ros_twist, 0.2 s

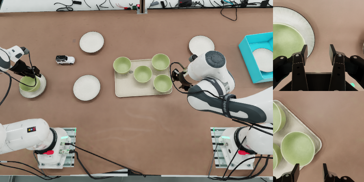R 287 -184 193, 14 14 -98, -70 -69 -20, 46. L 371 659 132, -2 -18 -98, 3 -98 18, 45. Camera -39 22 1038, 32 2 -95, 0 -100 -2

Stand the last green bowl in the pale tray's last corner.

right_twist: {linear: {x: 0.000, y: 0.000, z: 0.000}, angular: {x: 0.00, y: 0.00, z: 0.00}}
right_gripper: {position: 0.045}
left_twist: {linear: {x: -0.020, y: 0.094, z: -0.001}, angular: {x: 0.00, y: -0.01, z: 0.01}}
left_gripper: {position: 0.045}
